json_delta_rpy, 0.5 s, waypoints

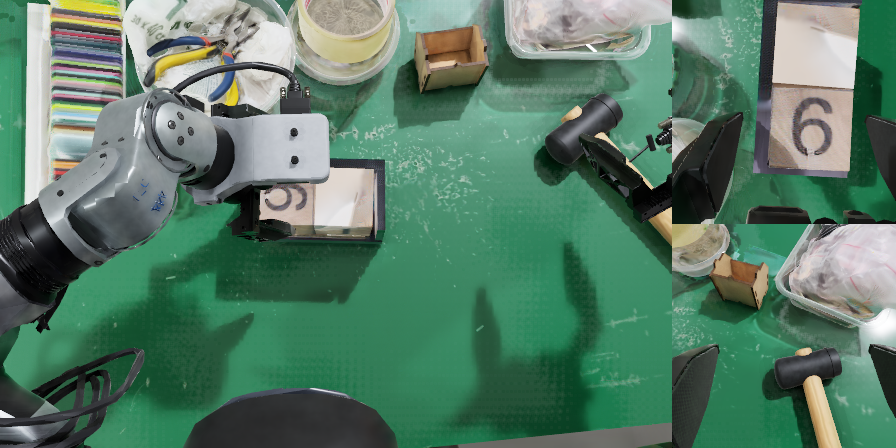R 309 -269 152, 72 35 -60, 40 -92 -5, 82. L 282 17 100, -3 -50 -86, -100 4 1, 72. Camera 130 -7 746, 18 -3 -98, -5 -100 2

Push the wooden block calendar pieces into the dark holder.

{"right": {"position": {"x": 0.0, "y": -0.1, "z": 0.1}}, "left": {"position": {"x": -4.2, "y": 6.2, "z": 3.8}, "rotation": {"roll": 0.1, "pitch": 0.2, "yaw": -0.6}}}
